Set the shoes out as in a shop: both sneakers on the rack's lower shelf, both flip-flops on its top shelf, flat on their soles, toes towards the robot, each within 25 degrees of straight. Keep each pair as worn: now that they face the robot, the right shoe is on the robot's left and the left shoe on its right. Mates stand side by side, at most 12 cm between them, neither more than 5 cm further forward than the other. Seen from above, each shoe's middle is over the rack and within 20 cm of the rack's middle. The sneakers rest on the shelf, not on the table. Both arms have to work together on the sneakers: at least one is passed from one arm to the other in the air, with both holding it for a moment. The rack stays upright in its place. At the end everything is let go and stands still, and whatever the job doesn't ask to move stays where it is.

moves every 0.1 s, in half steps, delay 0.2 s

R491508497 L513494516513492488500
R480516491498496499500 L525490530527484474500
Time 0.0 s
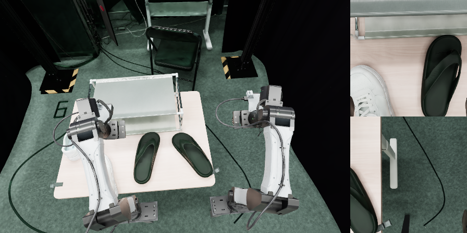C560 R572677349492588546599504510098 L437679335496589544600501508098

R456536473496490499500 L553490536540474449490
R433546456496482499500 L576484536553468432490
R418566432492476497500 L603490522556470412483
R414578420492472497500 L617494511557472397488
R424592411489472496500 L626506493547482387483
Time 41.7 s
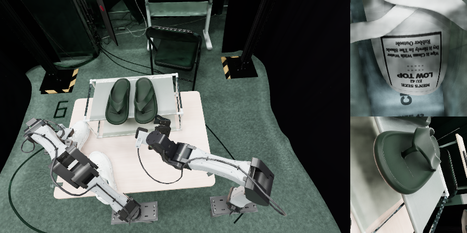C560 R477687349463545581525421556097 L371724326491600496600509497080

R530544453392524563500 L567396399477560500490
R520534458394532568500 L576418438488578491490
R510522461397538571500 L581436470497588486490
R506514466399544572500 L590460503505594481490
R503514467400544570500 L600476530513596475490
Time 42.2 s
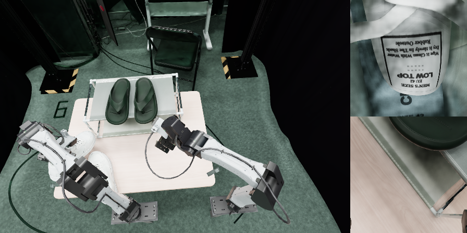C560 R486696345451571550553479582097 L380706308485598486594509467080

R501518468401544568500 L616492555518594473490
R498518471400542570500 L624498569524590470490
R490506481407538575500 L631504573525580473490
R483492489413534581500 L629506577528572476490
R484486498426524586500 L630512575528562481490
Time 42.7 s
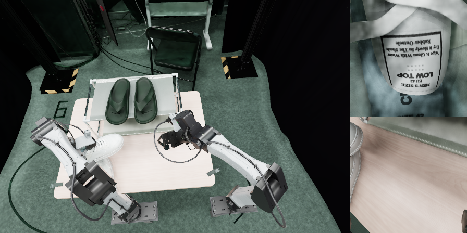C560 R490703341434571525571548551097 L396706314496600496561499421080

R487486502441514587500 L630516571530554481490
R498490499465504583500 L629526554530546483490
R503490497488496579500 L630532541528540482490
R510492489509494569500 L618534520523532485490
R516492487525492560500 L604532506519526483490
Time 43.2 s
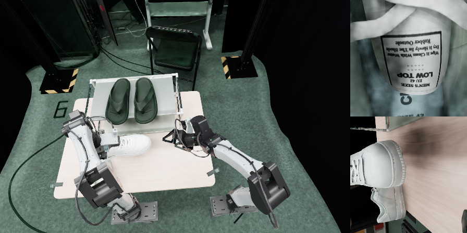C560 R492714339412547512547588505097 L418715327507600505525504403080

R517498483528494544500 L575518498516516487490
R519506482526496533500 L556506493511510487490
R514498486522496523500 L534492500510504489490
R509496493516498514500 L526486503510500491490
R504488501516498510500 L523484502508500490490
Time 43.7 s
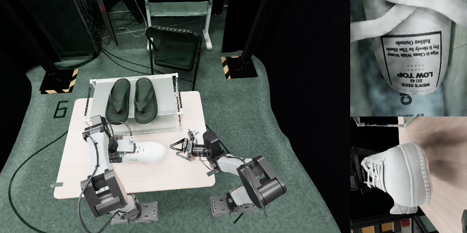C560 R497723333404523513524597504097 L433724327513599507509506401080

R503486503512498507500 L523482500508498490490
R502490505509498505500 L522482497506498489490
R503494503508498503500 L523482496506498489490
R503496503508498503500 L520484497503498491490
R503496503508498503500 L517490494501498492490
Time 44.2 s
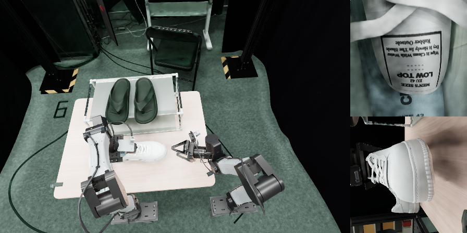C560 R498722332403519514520598508097 L433724328513599510508509401080

R501498503506498502500 L511498493498498495490
L504500495
hold
hold
hold
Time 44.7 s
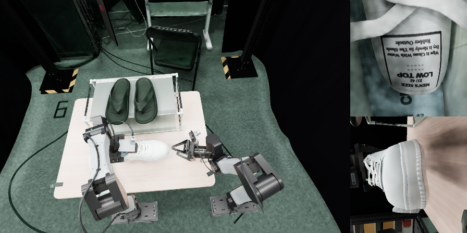C560 R498721332402517514519598510097 L436722327517598512509510401080

hold
hold
R492504505499502497500
R481504510499502496500
R460502511499498496500
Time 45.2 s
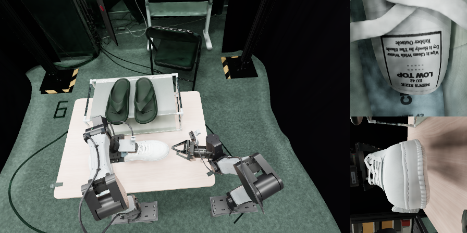C560 R498721332402517513519598511097 L436722327517598511509510401080

R439496514502496494500
R425496513501490496500
R426502511499490496500
R433510510498490495500
R438512507496490494500
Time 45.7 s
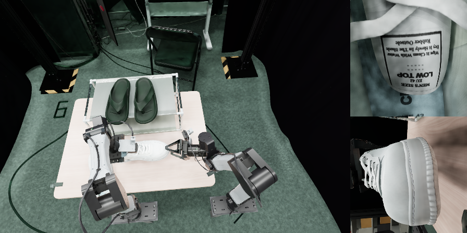C560 R489722333402518508519597513097 L436722327517598511509510401080

R452508508497494497500
R463506508497496497500
R479504505
R485498505
R489498507
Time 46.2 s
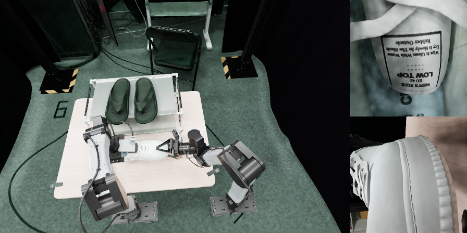C560 R480724333402520500520597513097 L436722327517598511509510401080

R490498505
R490498505
R490498505
R492498505499502497460
R496500505499502497460
R499502502499502497460
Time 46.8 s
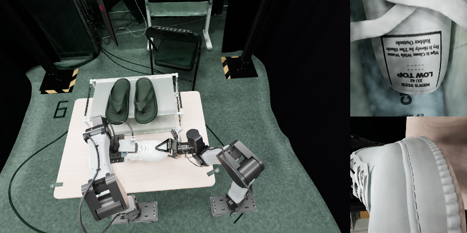C560 R478724333402520500520597513088 L436722327517598511509510401080

R499500502500502500469
R498500499500500500469
R498500499500500500469
hold
hold
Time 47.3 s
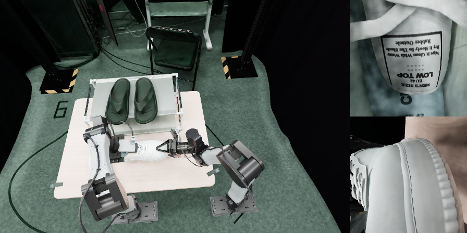C560 R478724334402521500521597513064 L436722327517598511509510401080

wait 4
L500500500500500500519
L500500500500500500519
L500500500500500500516
R501480503506498506490
R498464506512496513490 L500504500
R498460506512496513490 L500504500
